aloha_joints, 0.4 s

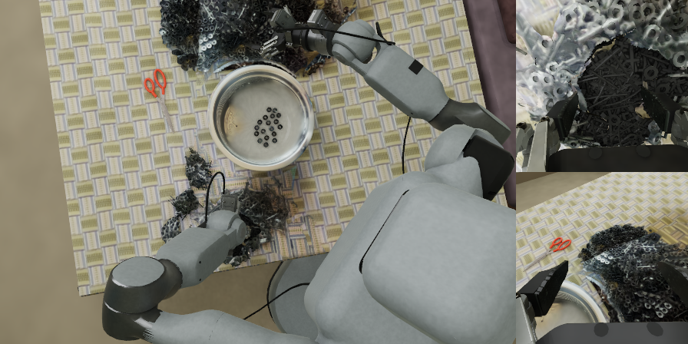R joints -74 59 42 102 25 -35 -16, 538 -362 257, 82 13 -56, 15 -99 -1, 100. L joints -17 -75 118 -94 -102 24 -21, 296 106 20, 1 0 -100, -89 -45 -1, 71. Camera 216 101 1482, 8 -13 -99, -82 -58 1
[-0.289, -1.305, 2.054, -1.640, -1.782, 0.412, -0.368, 0.71, -1.298, 1.037, 0.734, 1.776, 0.432, -0.603, -0.275, 1.00]

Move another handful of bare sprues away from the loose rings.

[-0.321, -1.295, 2.051, -1.675, -1.794, 0.423, -0.375, 0.59, -1.298, 1.037, 0.734, 1.776, 0.432, -0.603, -0.275, 1.00]
